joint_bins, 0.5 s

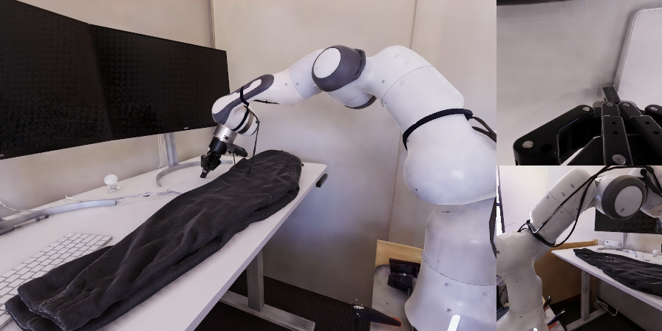R joints -43 46 29 -77 11 133 -31, 771 -212 15, 38 36 -85, -9 93 35, 0. Camera 148 534 297, 47 -85 -25, -88 -47 -4

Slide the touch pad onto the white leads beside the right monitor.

122 137 134 147 138 103 130 0
